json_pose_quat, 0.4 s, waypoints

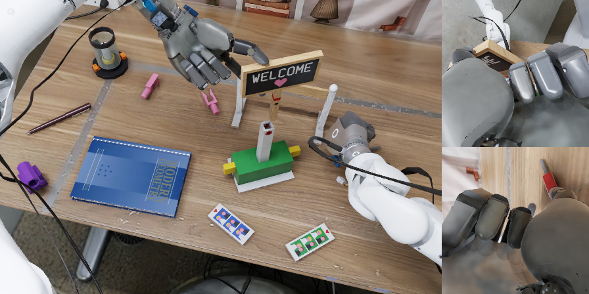R 594 -138 50, 44 -56 -70, -85 -52 -12, 31, tips -44 -144 235, -41 -182 234, -11 -138 135, 9 -142 131, 21 -151 119. L 490 96 357, -54 -84 1, -1 -1 -100, 66, tips -63 134 231, -64 215 230, -18 148 133, 0 151 127, 13 162 117. Camera 28 57 903, 51 11 -86, 20 -98 0
{"right": {"position": [0.594, -0.138, 0.050], "rotation": [0.139, 0.795, -0.469, 0.359], "gripper": 0.031, "thumb": [-0.044, -0.144, 0.235], "index": [-0.041, -0.182, 0.234], "middle": [-0.011, -0.138, 0.135], "ring": [0.009, -0.142, 0.131], "little": [0.021, -0.151, 0.119]}, "left": {"position": [0.490, 0.096, 0.357], "rotation": [0.203, -0.198, -0.674, 0.682], "gripper": 0.066, "thumb": [-0.063, 0.134, 0.231], "index": [-0.064, 0.215, 0.230], "middle": [-0.018, 0.148, 0.133], "ring": [0.000, 0.151, 0.127], "little": [0.013, 0.162, 0.117]}}

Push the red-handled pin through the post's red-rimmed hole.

{"right": {"position": [0.595, -0.142, 0.038], "rotation": [0.139, 0.796, -0.468, 0.358], "gripper": 0.033, "index": [-0.041, -0.180, 0.234]}, "left": {"position": [0.498, 0.104, 0.353], "rotation": [0.205, -0.183, -0.675, 0.685], "gripper": 0.023}}
